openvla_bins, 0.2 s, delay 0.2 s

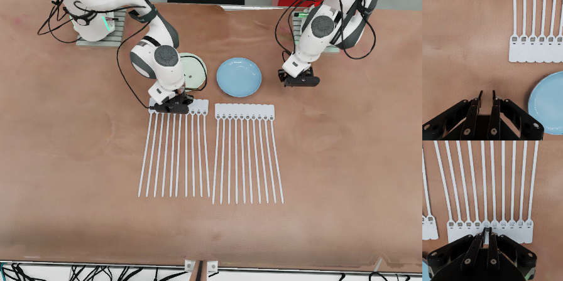R -135 -144 1091, -1 30 95, -100 -7 1, 11. L 336 -246 1120, -1 31 95, -100 -3 0, 27. Camera 1022, 1 -31 -95

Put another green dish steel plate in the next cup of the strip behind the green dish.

128 128 129 128 128 128 32 128 128 128 128 128 128 77
